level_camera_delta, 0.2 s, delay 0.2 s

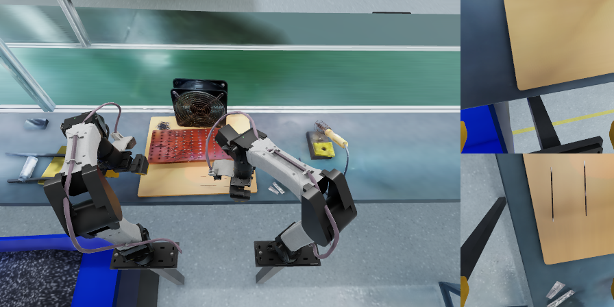R 53 761 368, 1 100 6, 12 -6 99, 94. L -317 747 388, 23 97 -1, 97 -23 -3, 94. Camera 872, 2 85 53, 100 -2 0

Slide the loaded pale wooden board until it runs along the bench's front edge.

R504490504506503499500 L493500501500501502500
